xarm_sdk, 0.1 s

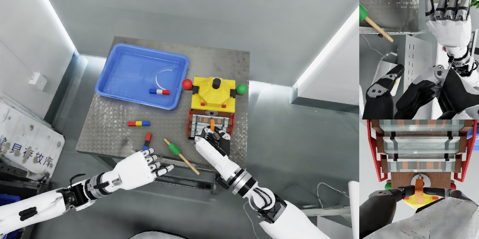R 501 -86 138, 97 9 -22, -10 100 0, 11, tips -5 121 208, -5 149 201, -15 117 145, -33 120 143, -51 125 142. L 349 16 162, 11 -84 -53, 5 -53 84, 41, tips 86 95 177, 88 165 183, 74 120 126, 90 120 117, 107 125 111. Camera 220 -48 799, 40 9 -91, 21 -98 0
right.set_servo_cartesian([501.5, -86.1, 137.9, -179.1, 77.1, -173.6])
right.set_gripper_position(85)
right.move_thumb(-4.6, 121.1, 207.7)
right.move_index(-5.2, 149.1, 201.2)
right.move_middle(-15.4, 116.8, 145.3)
right.move_ring(-33.1, 120.0, 143.2)
right.move_little(-50.7, 124.7, 142.5)
left.set_servo_cartesian([348.9, 15.6, 162.3, 122.3, -1.3, 7.0])
left.set_gripper_position(334)
left.move_thumb(86.4, 94.5, 177.5)
left.move_index(88.3, 164.5, 182.8)
left.move_middle(74.2, 119.9, 126.0)
left.move_ring(89.7, 120.5, 117.1)
left.move_little(107.3, 124.6, 110.7)

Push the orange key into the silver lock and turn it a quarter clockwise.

right.set_servo_cartesian([504.3, -85.1, 137.9, -179.8, 77.0, -174.2])
right.set_gripper_position(0)
right.move_thumb(-4.7, 120.4, 208.1)
right.move_index(-5.2, 149.3, 201.3)
left.set_servo_cartesian([348.7, 15.3, 162.4, 122.3, -1.3, 6.9])
left.set_gripper_position(383)
left.move_thumb(86.4, 94.7, 177.4)
left.move_index(88.2, 164.0, 182.7)
